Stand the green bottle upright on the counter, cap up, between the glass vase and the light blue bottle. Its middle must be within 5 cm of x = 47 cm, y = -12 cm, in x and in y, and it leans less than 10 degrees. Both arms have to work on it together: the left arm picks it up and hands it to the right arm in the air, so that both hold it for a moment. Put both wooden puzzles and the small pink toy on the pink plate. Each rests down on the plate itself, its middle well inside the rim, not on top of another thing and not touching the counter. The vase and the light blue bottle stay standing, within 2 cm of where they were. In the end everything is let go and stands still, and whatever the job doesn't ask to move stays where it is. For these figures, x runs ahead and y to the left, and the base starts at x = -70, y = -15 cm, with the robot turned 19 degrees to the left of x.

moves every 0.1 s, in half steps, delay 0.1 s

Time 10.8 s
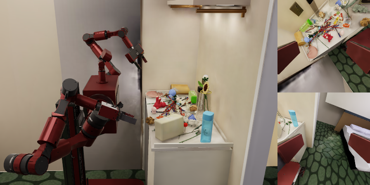C520 R497625503592538501513472405091e411636438 L511626749556583500448534421092e400579780 E512535

E515502
hold
hold
L519510495506510502492
L537522489512520503492
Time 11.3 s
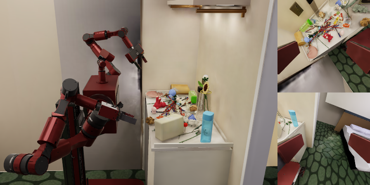C520 R497625503592538501513472405091e411636438 L513627749555584500446535424086e404577781 E522538

L561538482517534505500e568460497
L579550476523544507500e600452499
L589558473526548511500
L596562470528552511500
L596564470529552509500
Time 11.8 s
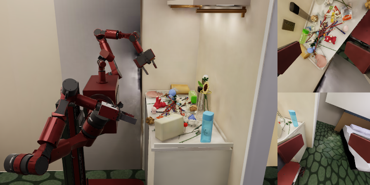C520 R497625503592538501513472405091e411636438 L534640742549587497419544462085e430569782 E522538

L596564472529554509500
L596566470528554511500
L596566470528552511500
L596566472529552509500
L596566470529552509500
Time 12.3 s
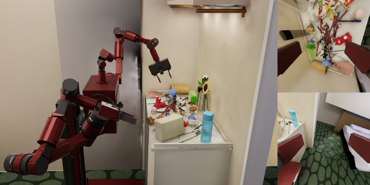C520 R497625503592538501513472405091e411636438 L561656734541591499411540521085e468568777 E522538

L596566470530552512500
L594566469530552512500
L594566469529552509500
L594566471529552509500
L594566469529552509500
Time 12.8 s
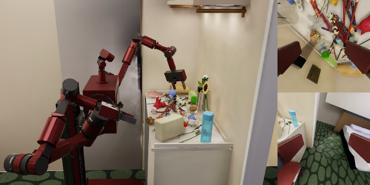C520 R497625503592538501513472405091e410636438 L588672726534594507433520571085e501576763 E522538

L596566470529554509500
L580572478522542509500
L564578487517528507500
L542564498509514504500
L521552502
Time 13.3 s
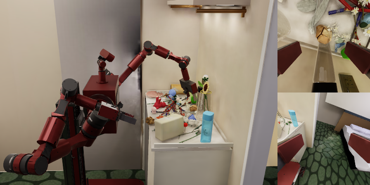C520 R496625503592538501513472405091e410636438 L608688721532594513460501592085e521590751 E522538

L508528501
L502504501
hold
hold
hold
L499512508500512500487
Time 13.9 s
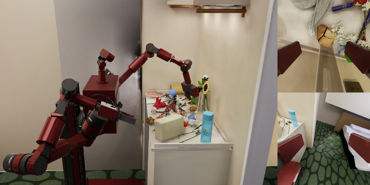C520 R496625503592538501512472405091e410636438 L610693721531594513461501592085e525594750 E522538

L500522517500522500487
L508536518498516499500
L511550515500510500500
L513550512
L515546506
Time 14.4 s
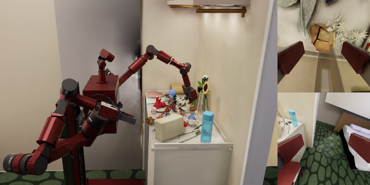C520 R496625503592538501513472405091e410636438 L612702724533594509474500597072e526599755 E522538

L512536503
L507528503
L504514501500500500460
L500504500500500500460
L500502500500500500460
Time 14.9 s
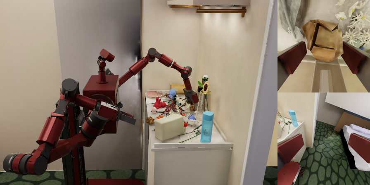C520 R496625503592538501513472405091e410636438 L614707725534594509474501596064e529603755 E522538

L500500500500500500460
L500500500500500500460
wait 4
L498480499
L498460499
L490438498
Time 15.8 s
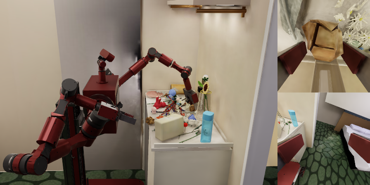C520 R496625503592538501513472405091e410636438 L614706726533594509474500597064e528602755 E522538

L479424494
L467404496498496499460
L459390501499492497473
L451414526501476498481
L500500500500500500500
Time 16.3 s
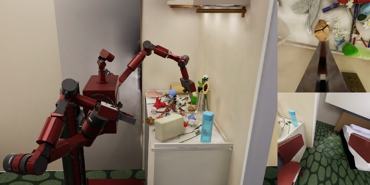C520 R496625503592538501512472405091e410636438 L605683725533594511468501595000e519589757 E522538

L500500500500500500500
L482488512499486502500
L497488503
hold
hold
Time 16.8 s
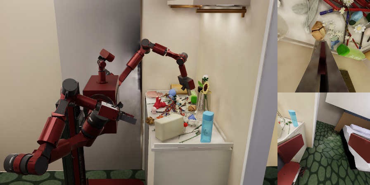C520 R497625503592538501513472405091e410636438 L603681727532594512463501593000e516587758 E522538

hold
L500506500500512500540
L501512498500522500540
L503522499500532500540
L503528499499542497530
L503534499498548499513
L503536499500552500500
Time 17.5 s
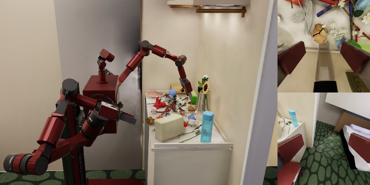C520 R497625503592538501513472405091e410636438 L604687727534594501499500600070e516593767 E522538

L503534499500546500500
L502530501498542499500
L502522501498532499500
L502516501499520502500
L501510498499510502500
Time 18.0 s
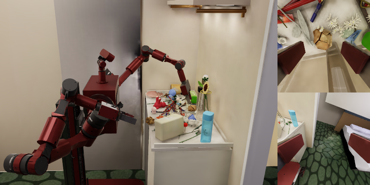C520 R497625503592538501513472405091e410636438 L604694727533594488535500594070e516604776 E522538

hold
hold
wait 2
L507520499
L512542498
L512546496
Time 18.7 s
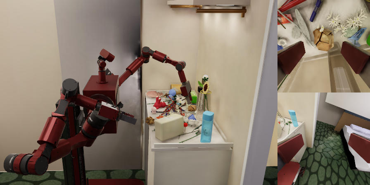C520 R497625503592538501513472405091e410636438 L605697726533594487535501594070e518606776 E522538

L513544494502498501500
L508526497
L501508498
L500500500
hold
